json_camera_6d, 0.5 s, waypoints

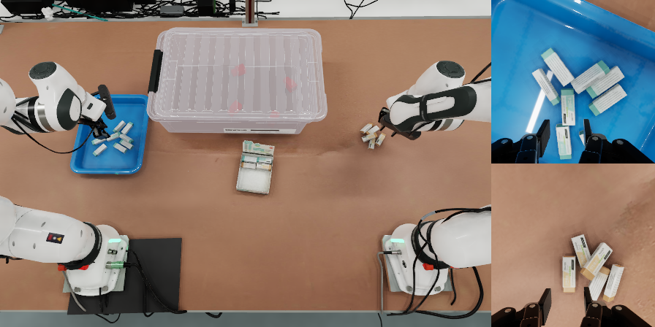R 528 -122 1084, -1 35 94, -84 -51 18, 42. L -523 -120 1089, 2 35 93, 39 86 -33, 42. Camera 1040, -1 -35 -94
{"right": {"position": [0.528, -0.122, 1.084], "rotation": [-0.542, 0.785, -0.298, -0.840, -0.511, 0.181], "gripper": 0.042}, "left": {"position": [-0.523, -0.120, 1.089], "rotation": [0.921, -0.370, 0.125, 0.390, 0.859, -0.332], "gripper": 0.042}}

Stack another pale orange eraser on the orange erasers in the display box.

{"right": {"position": [0.530, -0.122, 1.095], "rotation": [-0.548, 0.781, -0.299, -0.836, -0.518, 0.182], "gripper": 0.030}, "left": {"position": [-0.523, -0.120, 1.090], "rotation": [0.926, -0.357, 0.119, 0.376, 0.865, -0.332], "gripper": 0.042}}
